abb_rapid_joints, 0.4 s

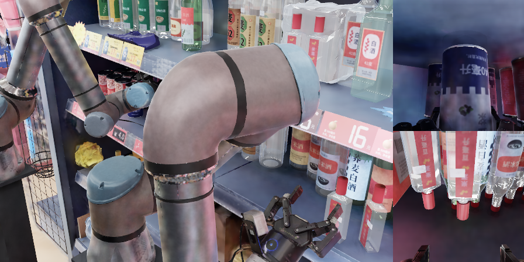R joints -21 -45 125 -11 -35 -245, 248 -635 486, 84 -11 54, 13 99 0, 87. L joints 35 -63 130 -177 -17 -68, 587 142 449, 84 47 -26, -48 88 0, 61. Camera -454 -932 947, 68 61 -40, 67 -75 0
T_ROB_R: MoveAbsJ [-20.8,-45.3,125.1,-10.7,-34.6,-244.6], vmax, fine, tool0;
T_ROB_R: g_MoveTo 87.4;
T_ROB_L: MoveAbsJ [35.3,-63.3,129.8,-177.2,-16.9,-67.8], vmax, fine, tool0;
T_ROB_L: g_MoveTo 61.0;

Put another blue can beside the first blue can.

T_ROB_R: g_MoveTo 87.5;
T_ROB_L: MoveAbsJ [32.9,-70.7,133.0,-156.1,-17.9,-85.4], vmax, fine, tool0;
T_ROB_L: g_MoveTo 20.6;
